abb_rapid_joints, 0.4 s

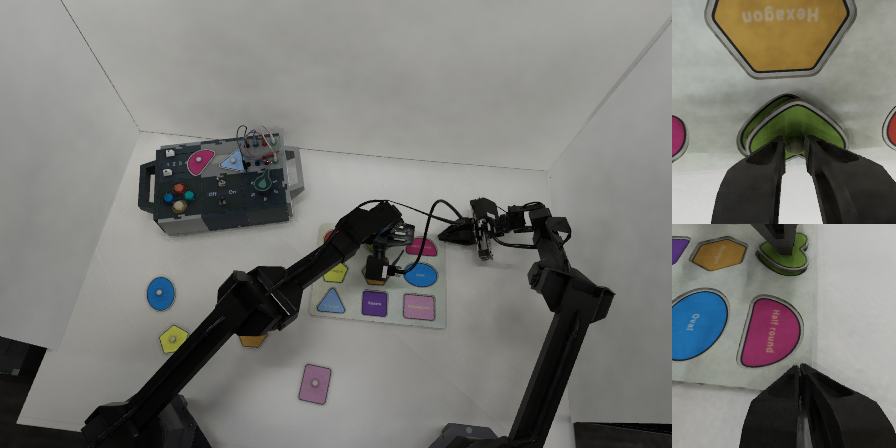R joints -18 65 -30 51 87 -131, 500 -272 16, -7 85 -52, 100 8 -1, 0. L joints -43 65 -52 10 67 137, 476 -106 26, 22 0 -98, 7 100 2, 12. Camera 61 -32 934, 44 3 -90, 9 -100 1
T_ROB_R: MoveAbsJ [-18.4,65.5,-30.3,51.5,87.4,-131.0], vmax, fine, tool0;
T_ROB_R: g_MoveTo 0.0;
T_ROB_L: MoveAbsJ [-43.5,65.1,-51.7,10.4,66.7,136.9], vmax, fine, tool0;
T_ROB_L: g_MoveTo 11.9;

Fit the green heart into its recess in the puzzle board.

T_ROB_R: MoveAbsJ [-18.4,65.5,-29.5,50.9,86.5,-131.4], vmax, fine, tool0;
T_ROB_L: MoveAbsJ [-44.3,65.9,-51.8,10.5,65.9,136.3], vmax, fine, tool0;
T_ROB_L: g_MoveTo 0.0;
